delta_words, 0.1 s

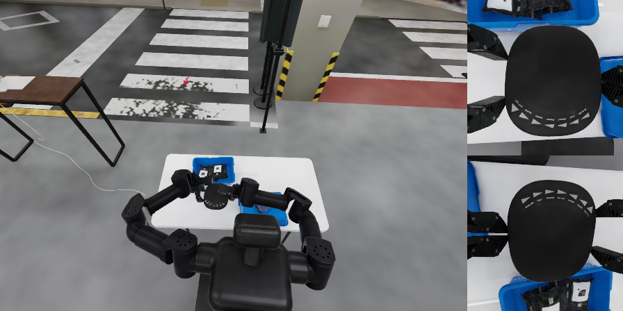R 14 1158 558, -24 95 21, 7 -20 98, 3. L -176 1163 569, 17 98 6, -3 6 -100, 63. Camera 1285, 2 79 62, 100 -3 0

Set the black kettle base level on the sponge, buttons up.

R right 20 up 15 near 7 tipleft 1 open 1 L right 35 up 13 near 5 cw 1 close 1
